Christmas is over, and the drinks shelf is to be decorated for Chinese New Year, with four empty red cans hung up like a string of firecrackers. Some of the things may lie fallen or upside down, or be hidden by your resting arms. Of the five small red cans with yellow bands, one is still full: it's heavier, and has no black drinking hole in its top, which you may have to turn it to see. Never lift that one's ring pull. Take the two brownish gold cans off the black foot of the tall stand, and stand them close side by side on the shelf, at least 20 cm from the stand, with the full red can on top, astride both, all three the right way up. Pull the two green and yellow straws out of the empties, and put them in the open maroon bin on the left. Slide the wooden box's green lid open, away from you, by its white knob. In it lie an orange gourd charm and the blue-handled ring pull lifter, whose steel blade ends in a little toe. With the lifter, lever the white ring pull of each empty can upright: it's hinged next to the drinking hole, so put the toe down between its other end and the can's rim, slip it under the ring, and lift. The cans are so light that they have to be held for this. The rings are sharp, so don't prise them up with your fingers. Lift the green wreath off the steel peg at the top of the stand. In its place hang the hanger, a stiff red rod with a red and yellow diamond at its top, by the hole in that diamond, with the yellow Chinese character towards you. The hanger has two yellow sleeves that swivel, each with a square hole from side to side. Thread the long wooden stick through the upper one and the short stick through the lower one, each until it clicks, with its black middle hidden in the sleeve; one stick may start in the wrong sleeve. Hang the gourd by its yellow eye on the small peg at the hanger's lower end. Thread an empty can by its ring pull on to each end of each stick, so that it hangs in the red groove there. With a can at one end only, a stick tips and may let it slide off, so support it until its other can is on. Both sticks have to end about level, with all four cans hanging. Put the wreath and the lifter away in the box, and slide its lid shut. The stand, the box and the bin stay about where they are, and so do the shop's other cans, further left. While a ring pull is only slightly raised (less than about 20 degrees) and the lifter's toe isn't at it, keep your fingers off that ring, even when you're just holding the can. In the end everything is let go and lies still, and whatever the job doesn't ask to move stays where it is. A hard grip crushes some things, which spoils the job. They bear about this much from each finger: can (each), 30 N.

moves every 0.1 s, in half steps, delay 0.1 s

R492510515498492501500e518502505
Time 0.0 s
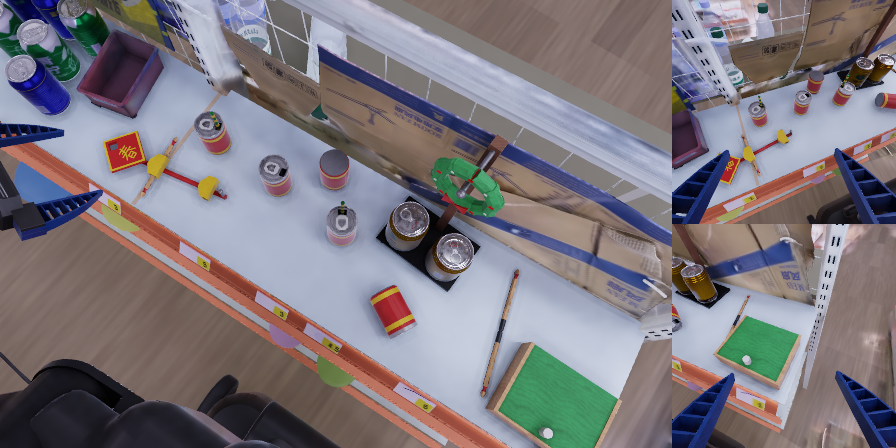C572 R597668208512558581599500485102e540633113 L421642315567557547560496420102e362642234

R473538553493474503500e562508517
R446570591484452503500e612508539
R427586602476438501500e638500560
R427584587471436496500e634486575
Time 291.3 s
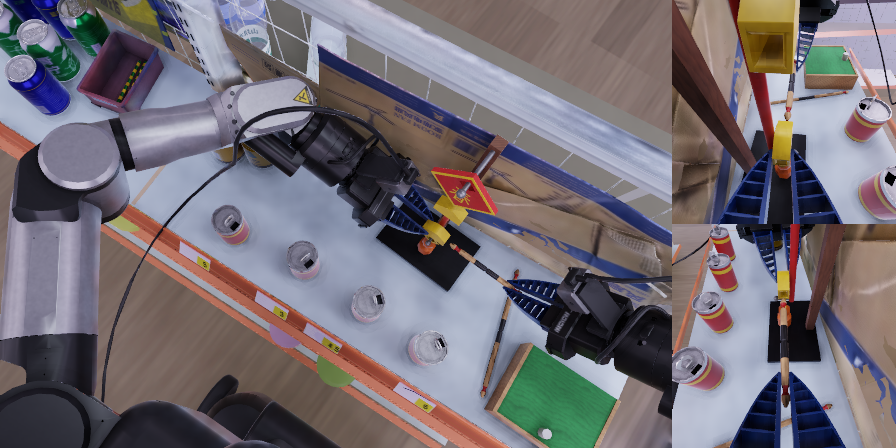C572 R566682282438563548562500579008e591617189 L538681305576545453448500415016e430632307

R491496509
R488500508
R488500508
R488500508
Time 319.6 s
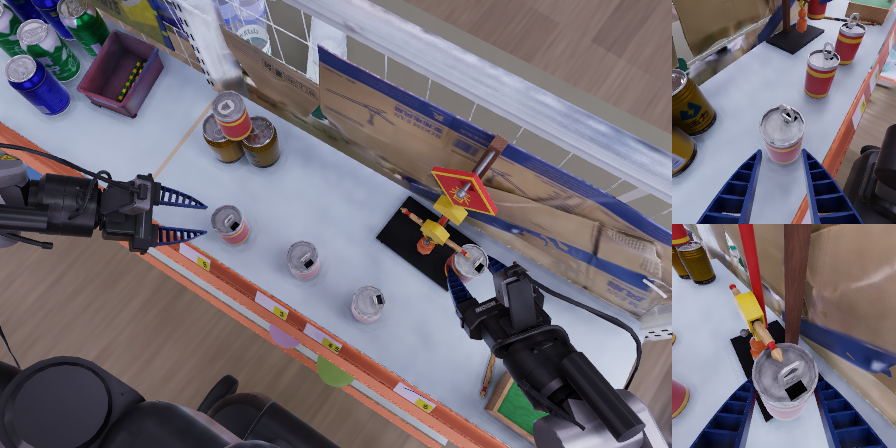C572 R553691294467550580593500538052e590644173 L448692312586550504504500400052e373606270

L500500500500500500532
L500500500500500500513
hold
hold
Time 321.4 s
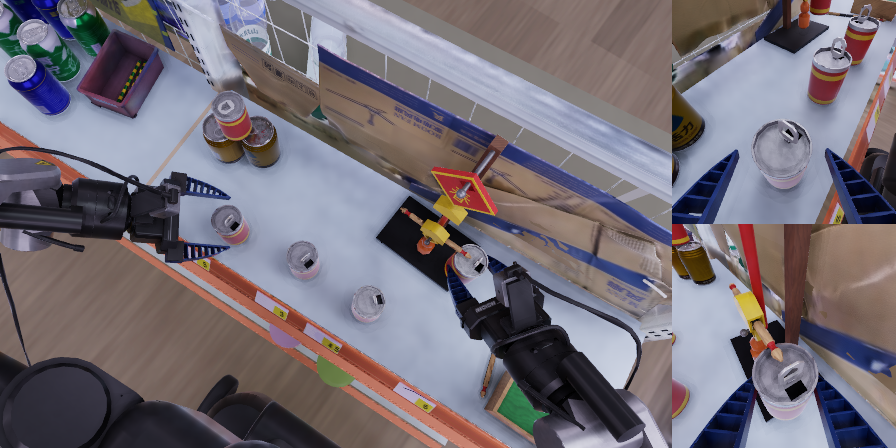C572 R553691294467550580593500538052e590644173 L457698312586550504505500400084e376610276

L513504500
L509502500
L504500500499502498493
L502498499499500498493
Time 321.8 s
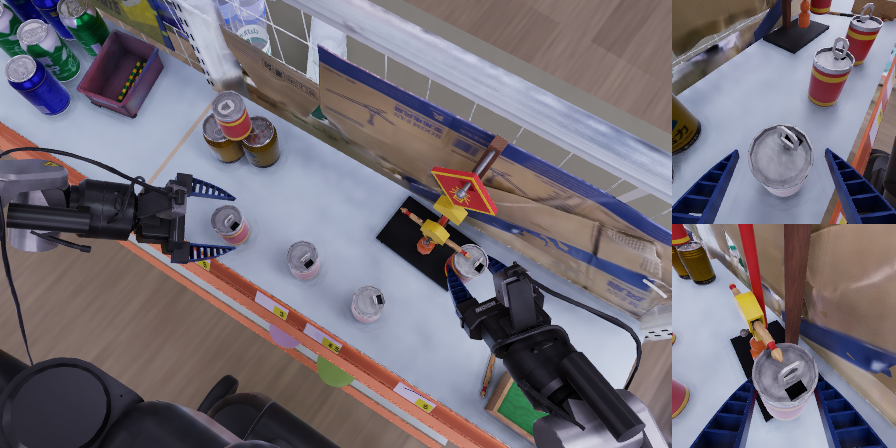C572 R553691294467550580593500538052e590644173 L459699312587550503504500400082e376611277

L500500500500500500486
L500500500500500500486
L500500500500500500486
L501498502500500500486
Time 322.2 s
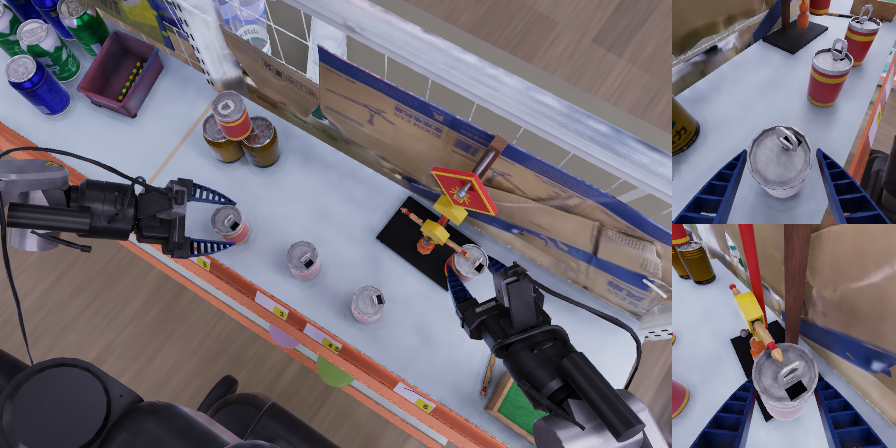C572 R553691294467550580593500538052e590644173 L459699312587550503504500400063e376611277

L501498502500500500486
L500500500500500500486
L500500500500500500486
L500500500500500500486
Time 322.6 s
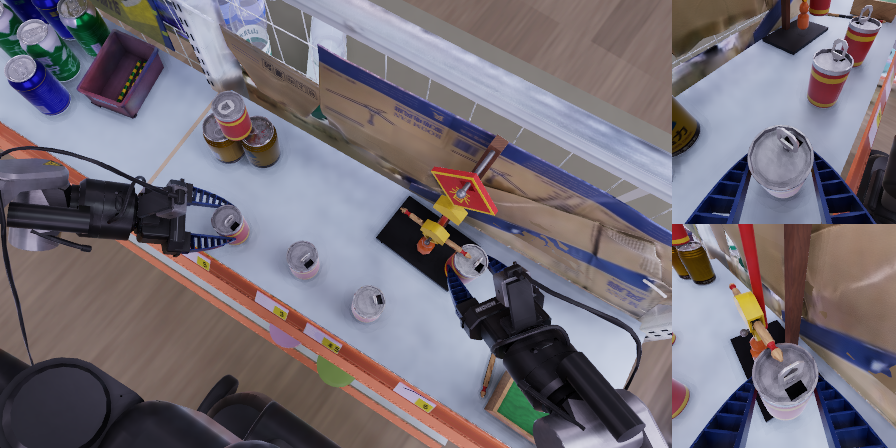C572 R553691294467550580593500538052e590644173 L459699312587550503504500400052e376611277

L500500500500500500493
L500500500500500500493
L500488500500500500493
L500476500
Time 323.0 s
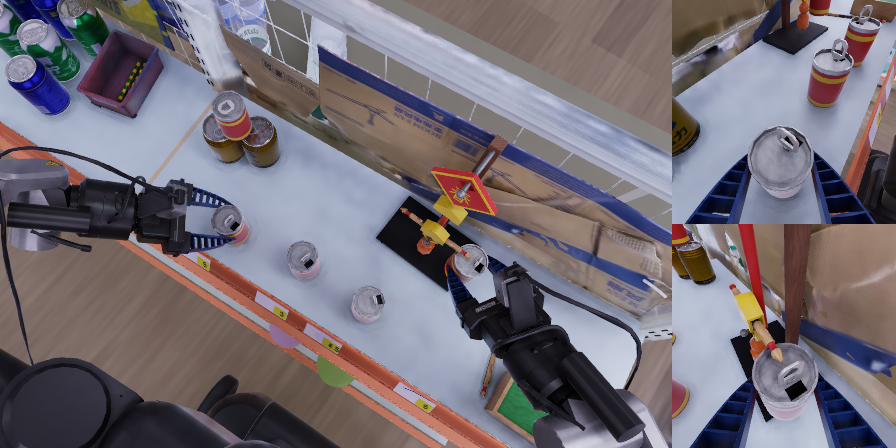C572 R553691294467550580593500538052e590644173 L458698312586550503504499400052e376610276

L503468501
L502480499
L502492499
hold
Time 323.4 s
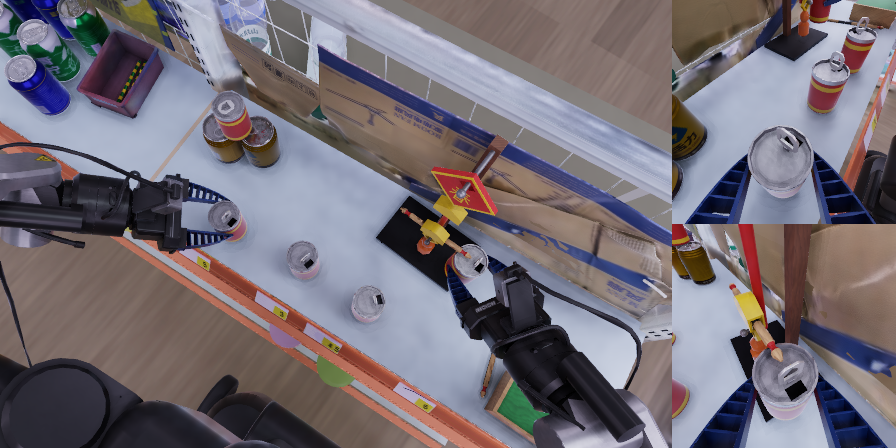C572 R553691294467550580593500538052e590644173 L458694313587550504504500400052e375609274

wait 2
L507498501e501502502
L522494509502498495490e504506509
L543490519502496490490e510514522
L563488525501496488490e516520532
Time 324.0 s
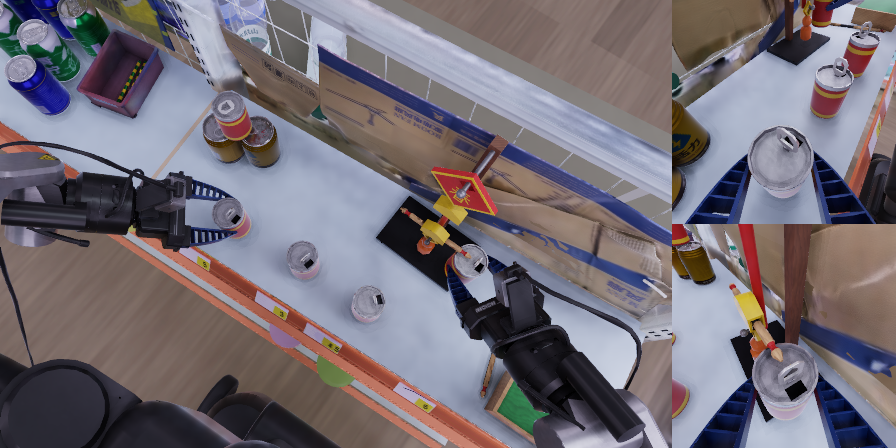C572 R553691294467550580593500538052e590644173 L463693315588547506506501400052e376610276

L579486530502496486490e522524541
L590484534502496486490e532526547
L598484532501494488490e541524551
L608482530499496489490e551518555
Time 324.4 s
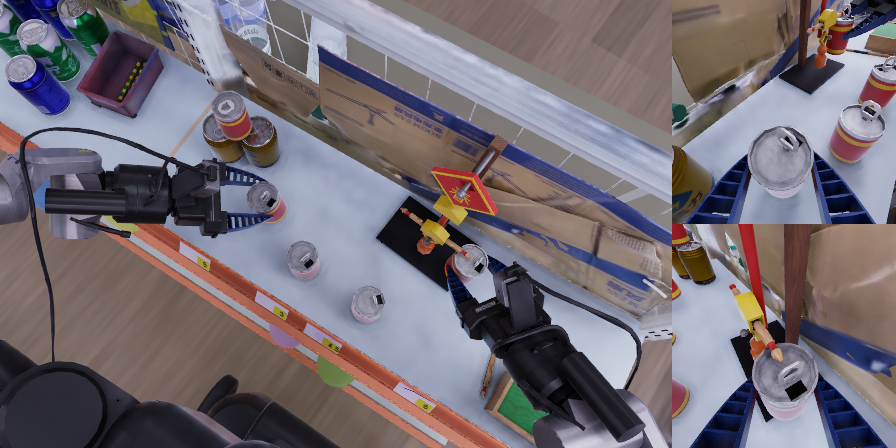C572 R553691294467550580593500538052e590644173 L480690322592539510510502401052e382615285

L613486518497498493490e560514555
L612490510e566508553
L606494499499502503490e570502548
L599500490497506508490e574494542
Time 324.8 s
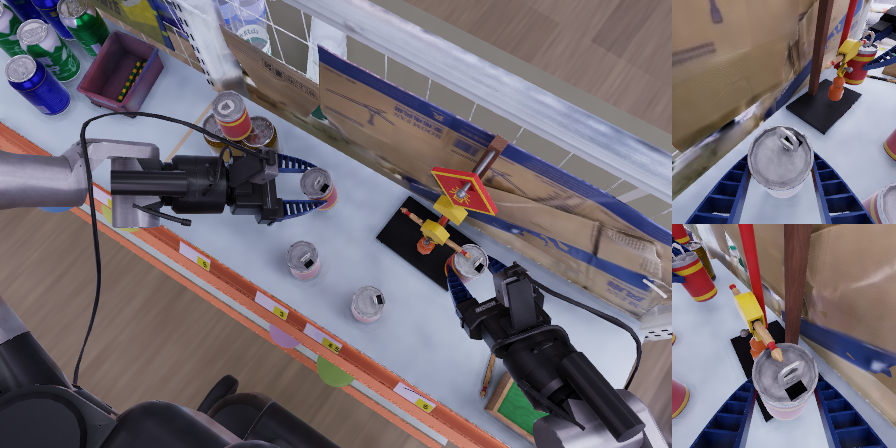C572 R553691294467550580593500538052e590644173 L502688325592537511512500401052e394616295

L591502482498506510490e575490535
L582504476499506512490e572486529
L570508470499508512490e568482520
L558508472500508513490e561482515
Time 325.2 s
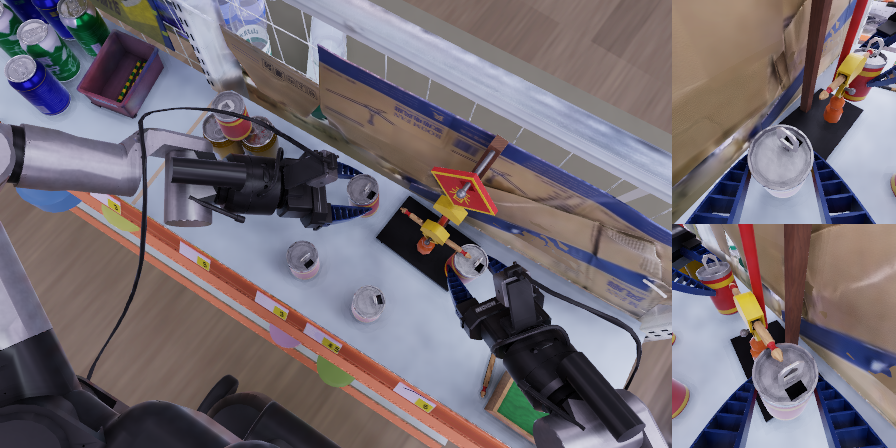C572 R553691294467550580593500538052e590644173 L519689320590544506507499400052e408614301

L542508477502506513490e549482510
L529504482502504508490e536486505
L516506488e523492502
L506504495e510496502
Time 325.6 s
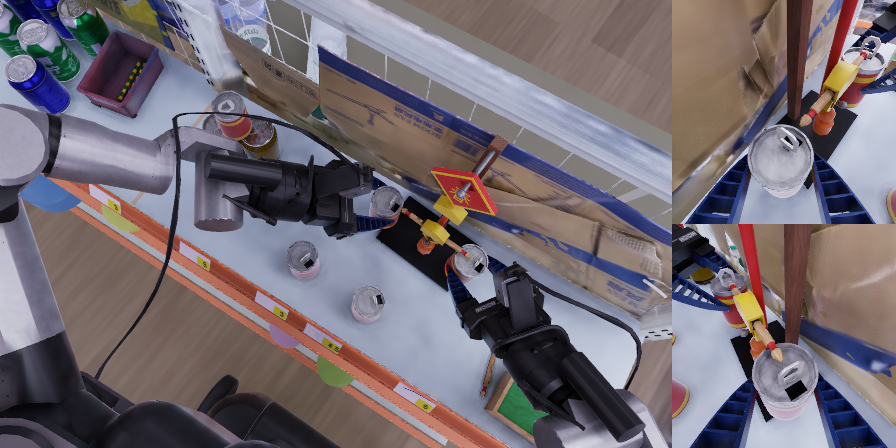C572 R553691294467550580593500538052e590644173 L525690317587549504505500400051e416612303

hold
hold
hold
hold
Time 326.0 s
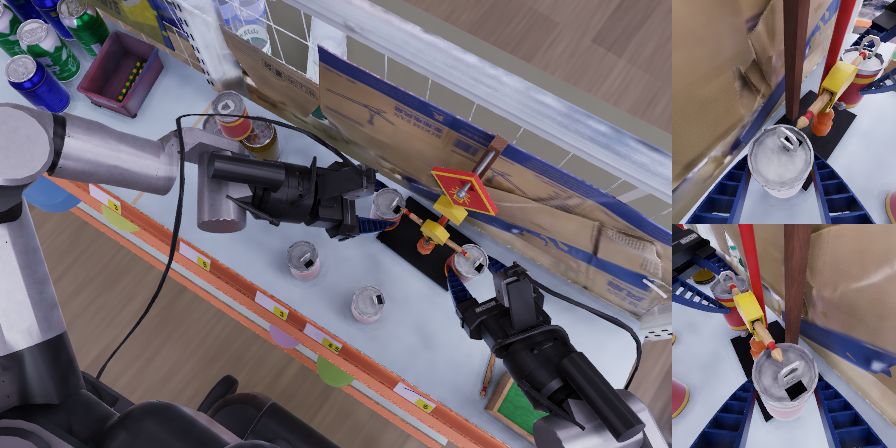C572 R553691294467550580593500538052e590644173 L525690316587549504505500400051e417611303

R498500501 L504500498
R495500503 L505500496
R493500503 L505500496
R491500504 L505500493
R493502503 L506500495
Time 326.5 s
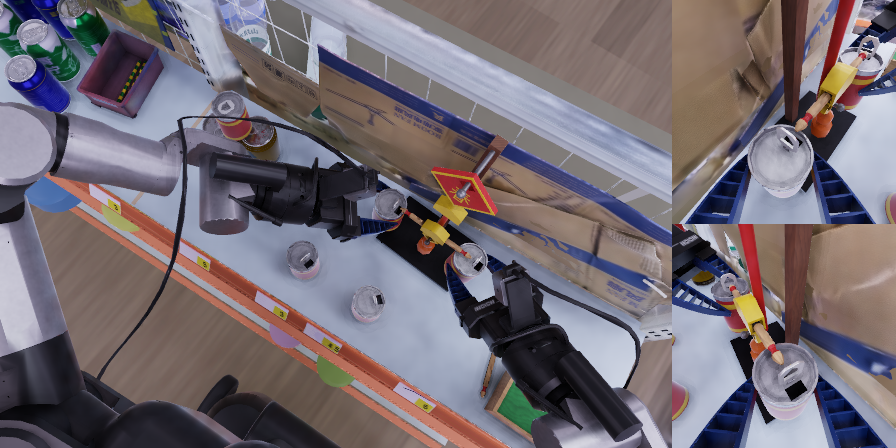C572 R553691294468550580593500538052e590645173 L526690316587549504505500400051e418611303

R492502502 L506500495
R490502503 L506500495
R487502506 L507500492
R486502507 L508500489
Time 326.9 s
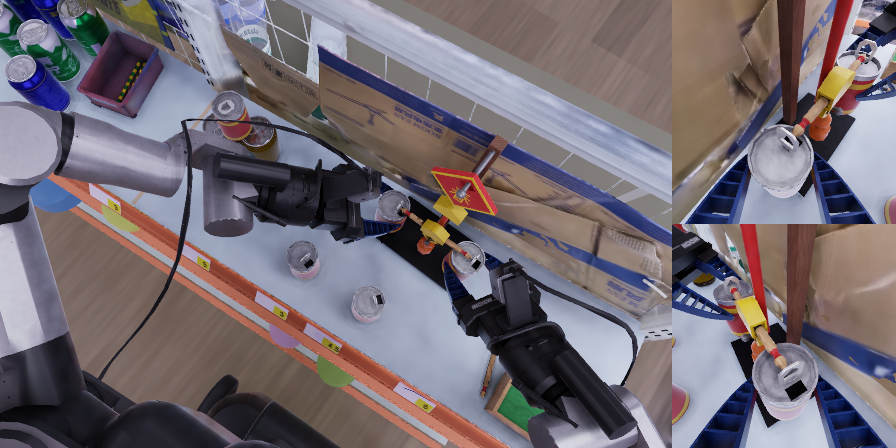C572 R552691295468550580593500537052e590646174 L528690315587549504505500400051e419610303

R487502506 L508500489
R487502506 L509500491
R488502508 L509500491
R487502506 L509500491
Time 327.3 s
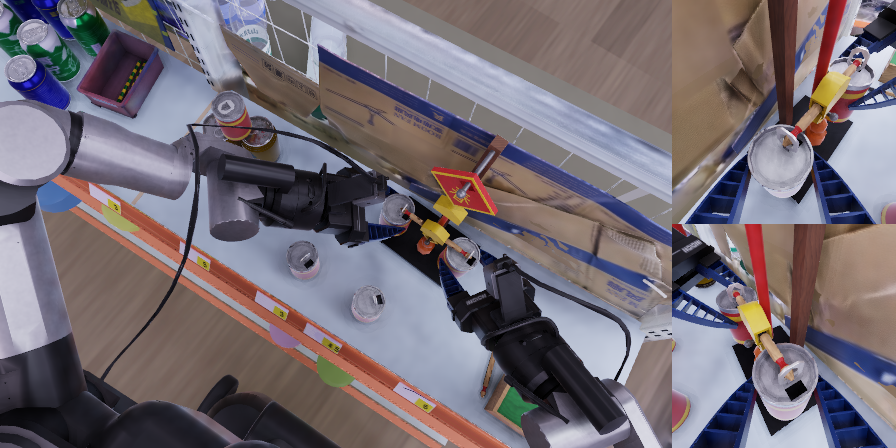C572 R550691297468550580593500538052e589647176 L530690314587549504505500400051e422609303

R487502506 L509500491
R491504504 L505500493
R494502501 L502502495
R501506497495500494490 L503502496495500494490
